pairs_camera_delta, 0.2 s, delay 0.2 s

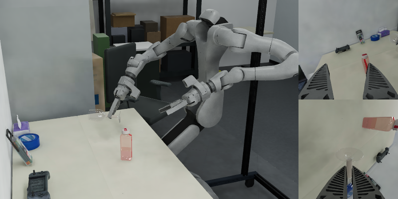R -217 90 1952, -42 88 -24, -3 -28 -96, 15. L 74 57 1661, -87 46 -18, -22 -3 98, 118. Camera 898, 0 -94 -34

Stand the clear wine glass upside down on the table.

R: position x=+9 y=-3 z=-43 rotation rx=-25.8 ry=+21.0 rz=-10.5 grip=-15 | L: position x=-13 y=+7 z=+7 rotation rx=+1.9 ry=+1.1 rz=+1.0
